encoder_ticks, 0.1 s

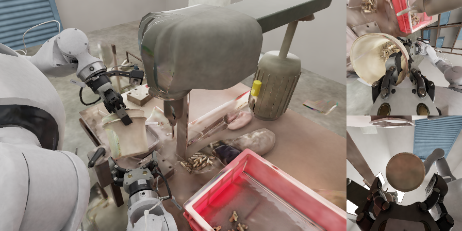R joints -128 -44 91 -129 113 33 13, 246 -93 166, 47 88 -5, -88 47 3, 121. L joints 41 -56 -43 -130 -14 51 -55, 274 -54 256, 3 -77 -63, -28 -61 74, 10. Camera 13 -484 687, 55 53 -64, 69 -72 0
592,1545,3078,576,3332,2425,2194,121,2514,1416,1557,572,1888,2628,1425,10

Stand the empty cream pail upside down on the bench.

617,1537,3056,573,3334,2418,2178,121,2514,1416,1557,572,1888,2628,1425,0
